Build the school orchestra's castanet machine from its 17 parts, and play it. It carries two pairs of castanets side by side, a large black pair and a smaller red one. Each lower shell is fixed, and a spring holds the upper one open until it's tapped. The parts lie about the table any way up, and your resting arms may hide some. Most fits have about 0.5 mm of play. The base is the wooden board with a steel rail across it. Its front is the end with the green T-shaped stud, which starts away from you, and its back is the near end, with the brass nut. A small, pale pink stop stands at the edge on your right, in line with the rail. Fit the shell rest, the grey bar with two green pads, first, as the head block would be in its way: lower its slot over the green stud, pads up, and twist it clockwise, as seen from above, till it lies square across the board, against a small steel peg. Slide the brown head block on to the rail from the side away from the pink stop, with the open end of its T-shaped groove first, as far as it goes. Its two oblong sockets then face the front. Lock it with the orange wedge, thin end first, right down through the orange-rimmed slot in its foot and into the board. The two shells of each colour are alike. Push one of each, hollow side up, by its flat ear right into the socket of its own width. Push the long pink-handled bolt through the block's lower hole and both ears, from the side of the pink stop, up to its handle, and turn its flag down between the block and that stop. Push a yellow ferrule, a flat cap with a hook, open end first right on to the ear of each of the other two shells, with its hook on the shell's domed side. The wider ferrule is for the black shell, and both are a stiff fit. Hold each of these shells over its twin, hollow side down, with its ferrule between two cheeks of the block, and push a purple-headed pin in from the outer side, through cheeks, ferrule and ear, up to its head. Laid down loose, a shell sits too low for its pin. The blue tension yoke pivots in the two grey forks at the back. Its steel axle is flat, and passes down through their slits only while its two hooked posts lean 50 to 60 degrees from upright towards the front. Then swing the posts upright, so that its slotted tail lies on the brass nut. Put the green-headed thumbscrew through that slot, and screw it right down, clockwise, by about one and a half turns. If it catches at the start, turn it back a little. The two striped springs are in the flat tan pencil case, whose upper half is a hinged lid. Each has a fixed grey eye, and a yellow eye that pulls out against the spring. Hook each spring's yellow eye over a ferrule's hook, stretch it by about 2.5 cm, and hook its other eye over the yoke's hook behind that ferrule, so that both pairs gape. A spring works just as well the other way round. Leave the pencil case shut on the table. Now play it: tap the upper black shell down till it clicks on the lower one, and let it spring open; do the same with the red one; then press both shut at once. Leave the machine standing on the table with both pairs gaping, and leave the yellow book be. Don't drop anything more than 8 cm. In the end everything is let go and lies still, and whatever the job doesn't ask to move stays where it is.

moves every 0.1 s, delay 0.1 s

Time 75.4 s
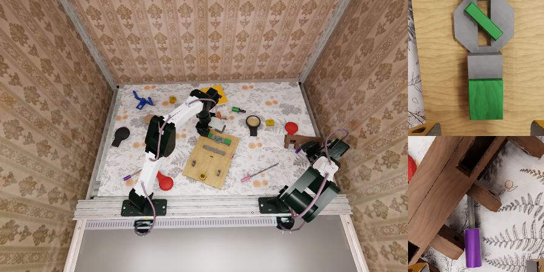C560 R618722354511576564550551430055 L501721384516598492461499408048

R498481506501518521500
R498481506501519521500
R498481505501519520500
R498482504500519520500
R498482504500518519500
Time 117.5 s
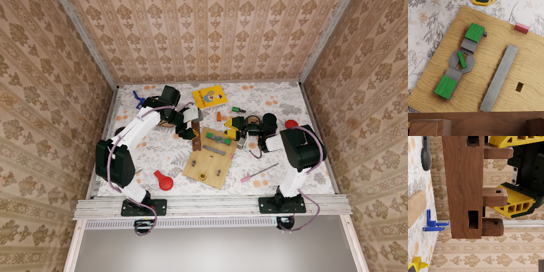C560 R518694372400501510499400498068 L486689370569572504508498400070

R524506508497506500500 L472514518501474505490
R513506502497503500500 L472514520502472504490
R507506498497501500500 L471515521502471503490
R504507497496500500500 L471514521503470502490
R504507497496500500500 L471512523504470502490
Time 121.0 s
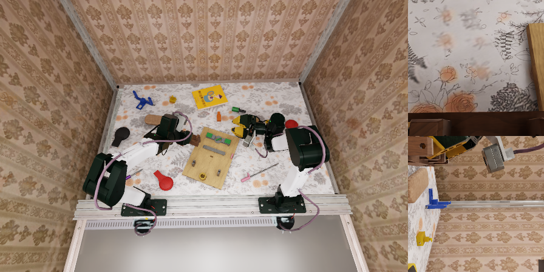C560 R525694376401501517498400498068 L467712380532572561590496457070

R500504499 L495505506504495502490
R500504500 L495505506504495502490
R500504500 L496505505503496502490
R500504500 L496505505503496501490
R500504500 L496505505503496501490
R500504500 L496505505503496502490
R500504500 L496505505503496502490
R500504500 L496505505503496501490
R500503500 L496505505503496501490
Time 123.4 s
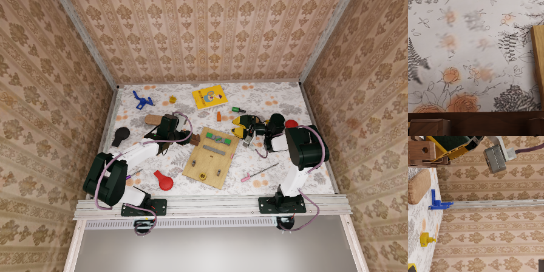C560 R525695375401502516498400500068 L467712381531572563591497459070

L497504503502497502490
L497502504502497501490
L497502504502497501490
L497502504502497501490
L497502504502497501490
L497502504502497501490
L497502504502497501490
L497502504503497501490
L497501504502498501490
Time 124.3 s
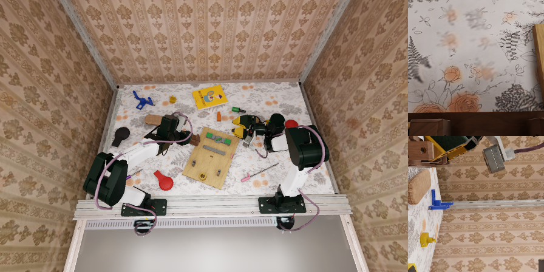C560 R525696375401502516498400500068 L466712381530572563591498460070

L498501502
L499501502
L499501502
L499502501
L500503501
L501505500
L502507499
L503509498
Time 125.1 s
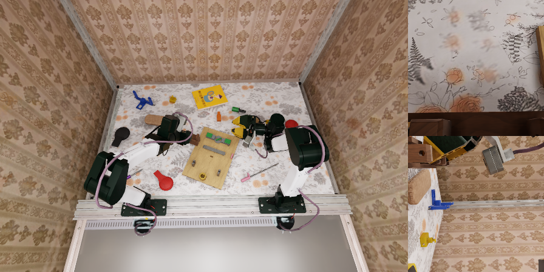C560 R525696375401502516498400500068 L466713381529571564592498460070

L503509499
L503508499502498500490
L502507500503498500490
L502507500
L502507501
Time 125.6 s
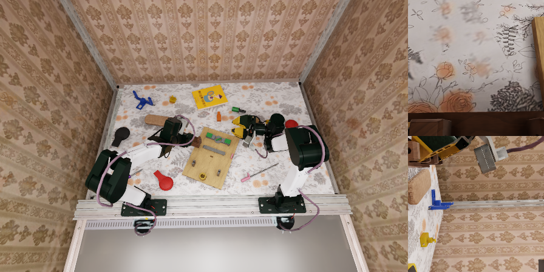C560 R525696375401502516498400500068 L468716380529571564592499460070

L502507501
L503507500
L503506500
L502505500
L502504500
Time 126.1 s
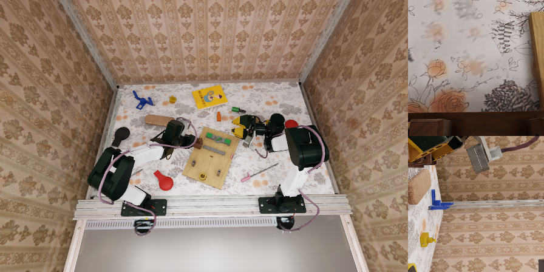C560 R525696375401502516498400500068 L470719379529571564592499460070

L501503500
L501503499
L500503500
L499503500
L498503500
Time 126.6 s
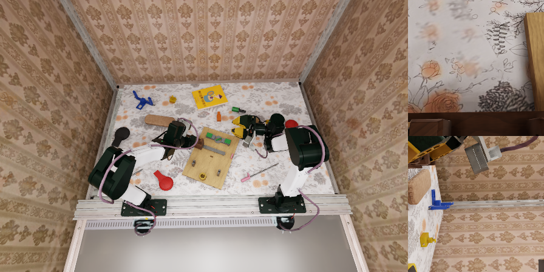C560 R525696375401502516498400500068 L471719379529571565592499460070

L498502500
L498502500
L498502500
L498502500
L498502500
L498502500
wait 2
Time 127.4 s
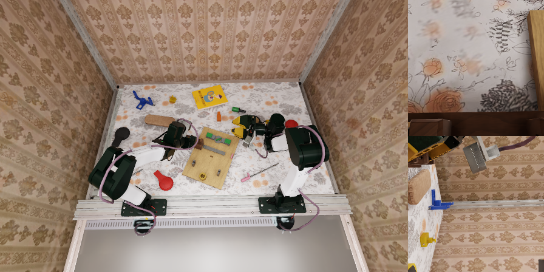C560 R525696375401502516498400500068 L471720379528570565592499461070

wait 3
L501500500
hold
L501501499
L502501499
L502501499
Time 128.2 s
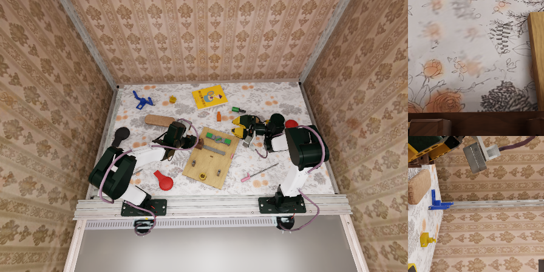C560 R525696375401502516498400500068 L471720379528570566592500461070

L502501499
L502501499
L502501498
L502501498
L503501498
L504500498
L505501497
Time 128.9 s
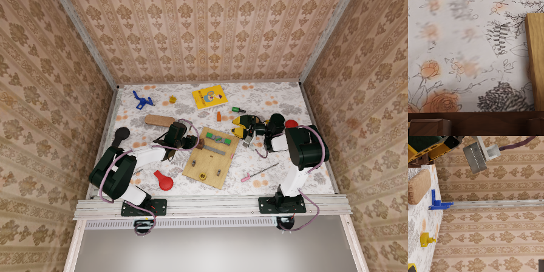C560 R525696375401502516498400500068 L471720379528570566592500461070

L505501497
L506501497
L507501497
L507501497
L507501497
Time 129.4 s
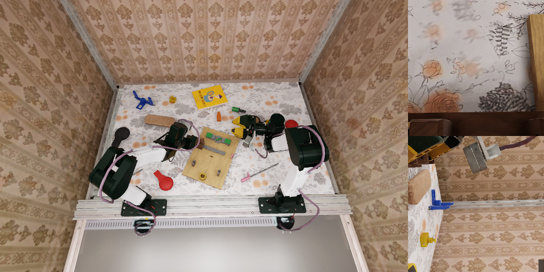C560 R525696375401502516498400500068 L471720379526569567593500463070

L507501497498503499490
L507501497498503499490
L507501497498503499490
L507501497498503499490
L507501497498503499490
L507501497498503499490
L507501497498503499490
L506501497
L506501497
L506501497
L506501497
L506501497
L506501497
L506501497
L506501497
L506501497
L506501497
L505501497
L505501497
L503501497
L502501498
L501501498
L500501498
L500501498
L499501498
L499501498
L499501498
L499501498
L499501498
L499501498
L500501498
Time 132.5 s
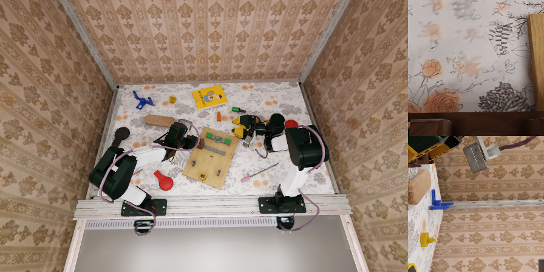C560 R525696375401502516498400500068 L471720379527570567593499463070

L500500498
L500500498
L500500498
L500500498
L500500498
hold
L497500499
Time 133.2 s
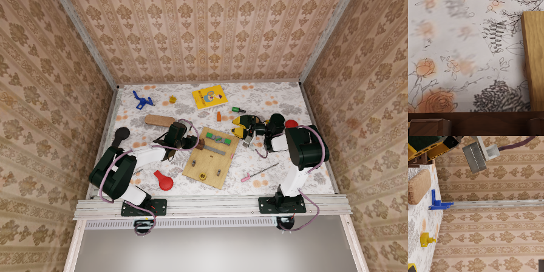C560 R525696375401502516498400500068 L472720378530570565592498461070

L496499500
L496499500
L498500500
L499500499
L501499499
L503499498
L505499497
L506499497
L508500496
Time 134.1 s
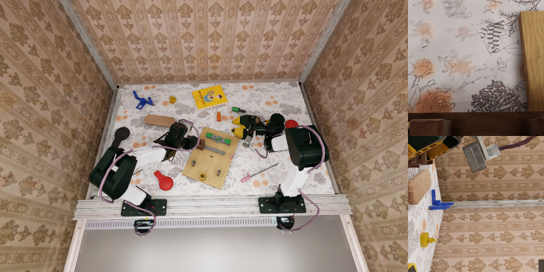C560 R525696375401502516498400500068 L473720378529570565592498461070

L509500496
L509500496
L510500496
L510500497
L510500497
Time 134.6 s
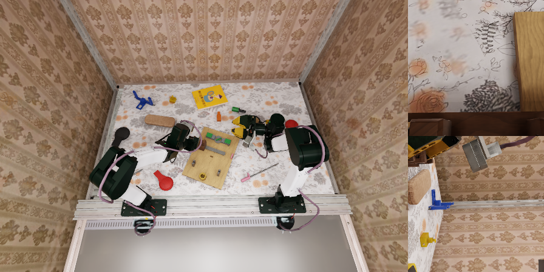C560 R525696375401502516498400500068 L474720377528570566592499462070

L507500498
L505500499
L505500499
L505500499
L505500499
L505500499
L505501499
L503500500
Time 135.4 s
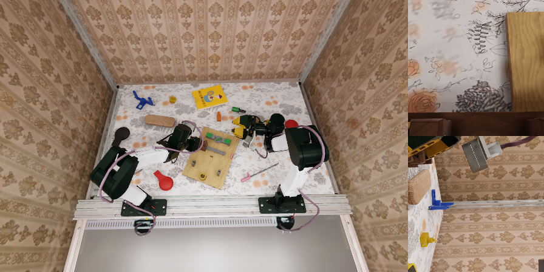C560 R525696375401502516498400500068 L476720376529570566592499461070

hold
hold
hold
L499500501500500500514
L499500501500500500509
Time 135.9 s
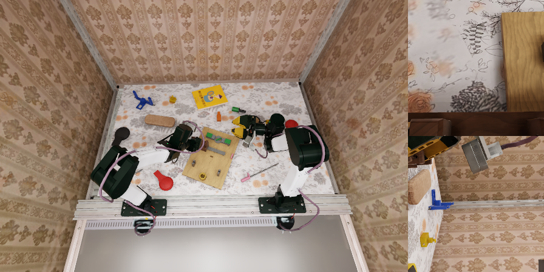C560 R525696375401502516498400500068 L477720376529570565592499461070

L499500501500500500507
L496499503
L495499504
L495499504
L495499504
L495499504
L495499504
L495499503
L496499503
L496499503
L496499503
L496499503
L497499503
L497499503
L497499502
L498499502
L498499502
L498499502
L497499502
L497499502
L498499502
L498499501
L498499501
L498499501
L498499501
L500499501
L501499501
L504499499
L505499499
L508499498
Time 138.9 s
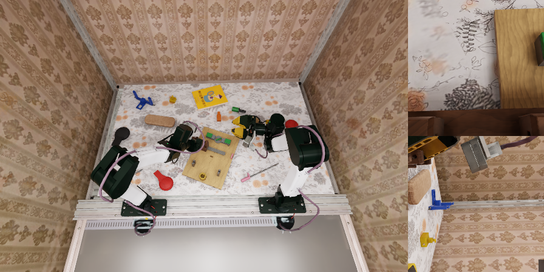C560 R525696375401502516498400501068 L478720375531570564591498459078

L512499497
L513499496500497501500
L512500497500496501500
L513501496500496500500
L515501495500497500500
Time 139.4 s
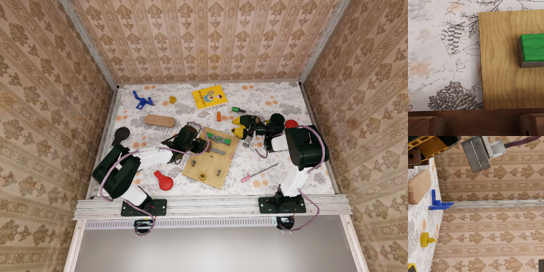C560 R525696375401502516498400501068 L482720374530570565591499459078

L520501492
L523501491
L523501490500497499500
L522501491500496499500
L521502491500496500500
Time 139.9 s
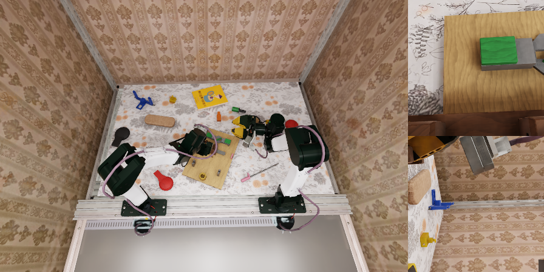C560 R525696375401502516498400501068 L491719370531570564591499458078

L521502492500496500500
L520503491500496500500
L519503492500495500500
L512503495500495500500
L510503496500495501500
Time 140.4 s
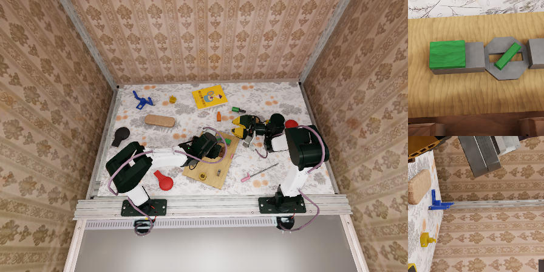C560 R525696375401502516498400501068 L500719367531570564590498457078

L507502496500495501500
L507503496500496501500
L506503496500497501500
L505503497500497501500
L506504497500497501500
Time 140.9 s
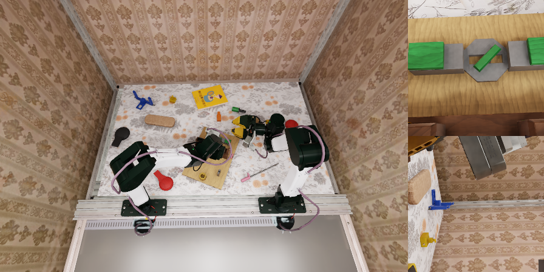C560 R525696375401502516498400501068 L504719365531570564591498458078

L506504497500497501500
L506503497500497501500
L505503497500497501500
L504504498501497501500
L503504498
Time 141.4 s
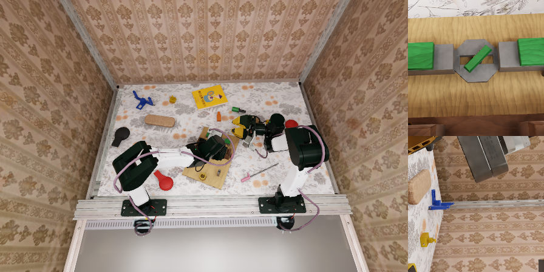C560 R525696375401502516498400501068 L506719365530570564591499459078

L503503498
L503503498
L503503497
L503503498
L503503498
L503503498
L503503498
L503503498
L503503497
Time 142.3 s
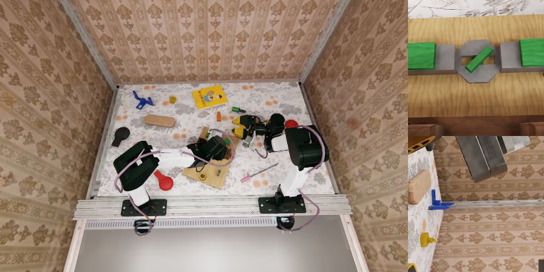C560 R525696375401502516498400501068 L506719365528570566592500460078

L503503497
L503502497
L503502497
L503502497
R500500500498500500483 L502502498
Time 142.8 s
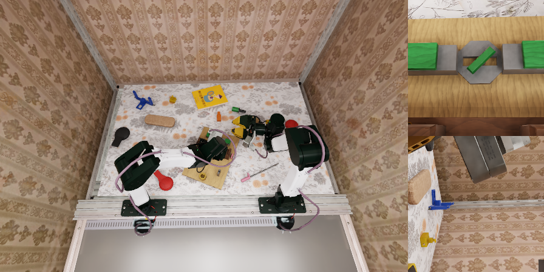C560 R525696375401502516498400501068 L506719365527569567592500462078

R499501500496501500483 L501502498
R498502501490504501491 L499501498
R497503502484506501500 L497500498
R496503503479509502500 L494495494
R496501505476511503500 L491491489
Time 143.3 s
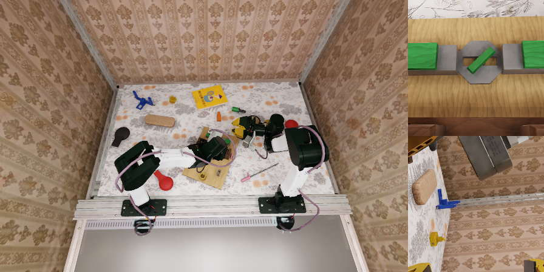C560 R525698376402503519499401510052 L506719365527569567592500462078

R495499504475512503500 L487480481
R495499505475512503500 L482470473498501499500
R496500506476512503500 L477462474497499498500
R497501506477512503500 L473458480497498497500
R497501505481511503500 L470468488496497499500
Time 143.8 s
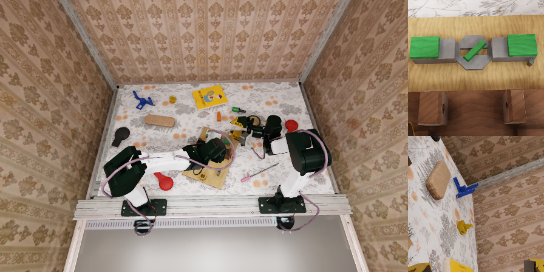C560 R524700377405508529504408539052 L504710358530569566592497461078

R498499504483510503500 L468470495495496500500
R498498504484510502500 L468467499494495500500
R498497503484510502500 L466460503494495499500
R498495502489508502500 L472468503495496498500
R498497502489508502500 L471470502495496498500
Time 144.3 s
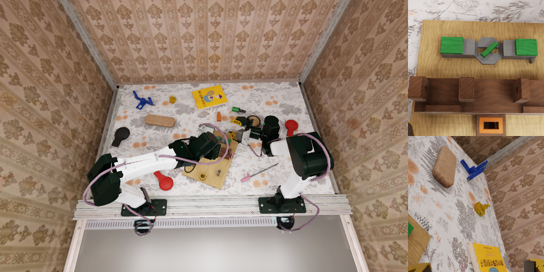C560 R523702379408514537511419557052 L497697356530571564593493464078

R498498502488508502500 L469471500494496499500
R497497501487509503500 L466464501493496498500
R497495501490507502500 L472467501495497498500
R498495502489509503500 L471467499495497498500
R498496503487510503500 L470469498494497498500
